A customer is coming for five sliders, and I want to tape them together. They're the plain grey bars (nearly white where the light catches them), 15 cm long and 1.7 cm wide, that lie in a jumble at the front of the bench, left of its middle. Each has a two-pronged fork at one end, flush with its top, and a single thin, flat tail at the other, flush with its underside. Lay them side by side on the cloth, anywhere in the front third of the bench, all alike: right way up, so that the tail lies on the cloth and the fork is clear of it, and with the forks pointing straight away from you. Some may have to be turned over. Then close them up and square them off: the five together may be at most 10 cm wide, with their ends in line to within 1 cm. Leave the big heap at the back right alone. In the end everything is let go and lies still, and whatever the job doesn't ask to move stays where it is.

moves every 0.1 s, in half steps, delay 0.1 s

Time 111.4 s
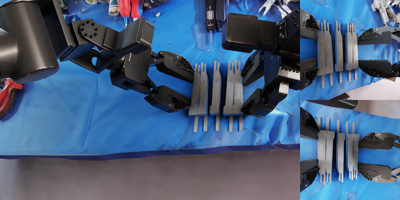C558 R479673332443582506512501599040e547608249 L454673338557582489482499402038e363572300

R494502499 L506502497
R492502499 L506502497
R492502499 L506502499
R494502499 L504502499
R496502499
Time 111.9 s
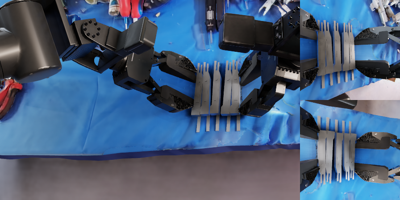C558 R479673332443582506512501599040e547608249 L456673338557582489482499402038e364572300

R498502498
hold
hold
R508498497498500500515 L490498500500500500517
R517496495498500500515 L482496501500500500517
R522484496500502500511 L480484503500500500513
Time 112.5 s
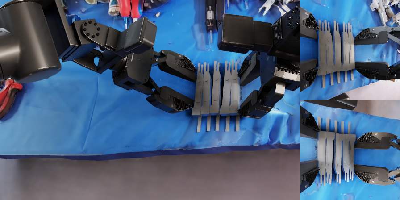C558 R479674331443582505512502599050e548608249 L454673338557581489482499402049e363572299

R518474501502502502505 L485474505500500500506
R513468502 L485470505
R510478500 L489480504
R509474503 L492478503
R509470503 L494474499
